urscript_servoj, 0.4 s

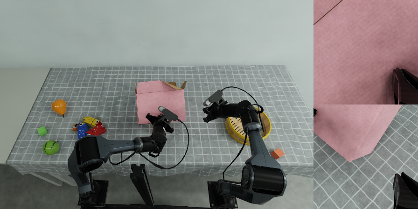R joints -8 79 -59 42 54 -70, 326 -223 194, 50 46 -73, 67 -74 -1, 0. L joints -67 102 -66 73 55 -77, 319 -11 149, 84 -3 -54, -33 -83 -46, 0. Camera -154 -21 939, 57 3 -82, 2 -100 -2
servoj([-0.1439, 1.3729, -1.0261, 0.7269, 0.9356, -1.2202]) # right
rq_move(255) # right
servoj([-1.1735, 1.7858, -1.1598, 1.2804, 0.9519, -1.3486]) # left
rq_move(255) # left

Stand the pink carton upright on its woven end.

servoj([-1.2971, 1.8409, -1.0655, 1.2474, 0.9818, -1.5357]) # left
